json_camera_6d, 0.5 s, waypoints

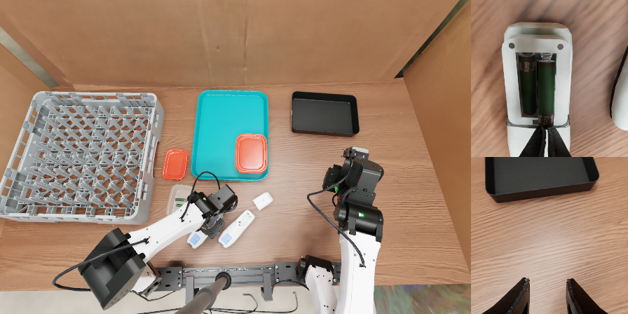R 306 37 747, 20 -38 90, 97 23 -12, 21. L -93 234 875, -5 42 91, 76 61 -24, 4. Camera 945, -1 -37 -93
{"right": {"position": [0.306, 0.037, 0.747], "rotation": [0.161, -0.897, -0.412, 0.966, 0.229, -0.120], "gripper": 0.021}, "left": {"position": [-0.093, 0.234, 0.875], "rotation": [0.650, -0.678, 0.344, 0.758, 0.607, -0.239], "gripper": 0.004}}

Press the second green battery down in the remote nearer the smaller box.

{"right": {"position": [0.306, 0.037, 0.747], "rotation": [0.162, -0.897, -0.412, 0.965, 0.231, -0.121], "gripper": 0.022}, "left": {"position": [-0.093, 0.232, 0.884], "rotation": [0.645, -0.681, 0.348, 0.763, 0.604, -0.232], "gripper": 0.004}}
